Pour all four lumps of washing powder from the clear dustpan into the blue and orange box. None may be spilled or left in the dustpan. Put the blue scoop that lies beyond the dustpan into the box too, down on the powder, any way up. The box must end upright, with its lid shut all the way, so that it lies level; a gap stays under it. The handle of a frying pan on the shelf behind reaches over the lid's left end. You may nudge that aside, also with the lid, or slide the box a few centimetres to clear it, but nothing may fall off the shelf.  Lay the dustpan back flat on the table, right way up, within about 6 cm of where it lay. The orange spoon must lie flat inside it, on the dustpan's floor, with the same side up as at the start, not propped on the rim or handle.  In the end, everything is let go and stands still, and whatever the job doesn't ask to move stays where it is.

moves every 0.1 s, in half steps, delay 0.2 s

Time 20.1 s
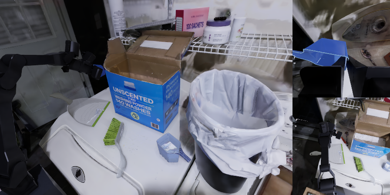C534 R429578442546556569579509439001

R506404411503478480500
R513416400502488486500
R521424394499496489500
R531436388497506495500
R535446385496514499500
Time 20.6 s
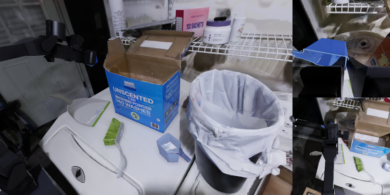C534 R432554419542549577588500452001

R544454383496522501500
R554460386496524501500
R571466392496524501500
R583468401496522501500
R602474423494518500500
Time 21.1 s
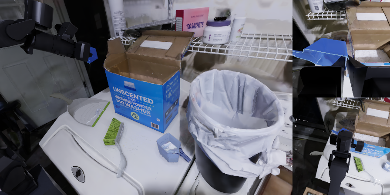C534 R445542390555551566578498437001

R615478438494514499500
R621492469489514495500
R622504490485518494500
R611526526473518491500
R603542549464518489500
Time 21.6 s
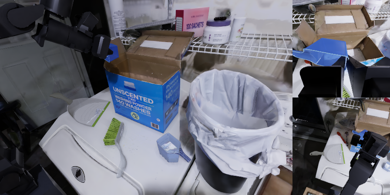C534 R473538378565554554568491427001

R580572560459508492500
R562592557459500498500
R538596545465490508500
R523584533469486509500
R509572523471480509500
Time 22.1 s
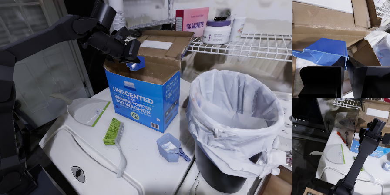C534 R492557390569565531564465432001

R505566522473478508500
R501562521475476508500
R500560523477474509500
R499550520480478505500
R498538516486482505500
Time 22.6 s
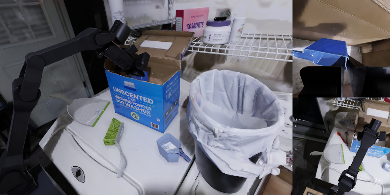C534 R493573395558577528578458454001

R498520510493490502528
R501506502498498501528
R500502502498500500521
hold
hold
